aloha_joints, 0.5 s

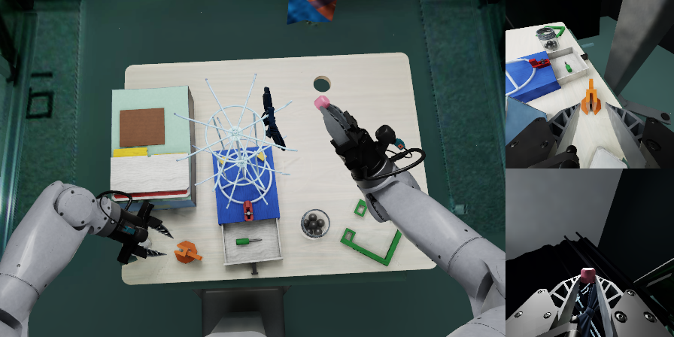R joints -64 -36 17 -77 128 -27 76, 428 -177 428, 58 60 55, 76 -16 -63, 21. L joints 78 -49 -48 -68 5 -29 -71, 232 165 93, -29 -64 -71, -91 41 0, 39. Camera 149 -38 1163, 23 -1 -97, -5 -100 0
[1.367, -0.848, -0.834, -1.185, 0.093, -0.500, -1.239, 0.50, -1.118, -0.621, 0.303, -1.340, 2.235, -0.475, 1.330, 0.27]

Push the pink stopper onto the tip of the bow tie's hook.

[1.367, -0.848, -0.834, -1.185, 0.093, -0.500, -1.239, 0.51, -1.094, -0.761, 0.340, -1.330, 2.264, -0.506, 1.367, 0.00]
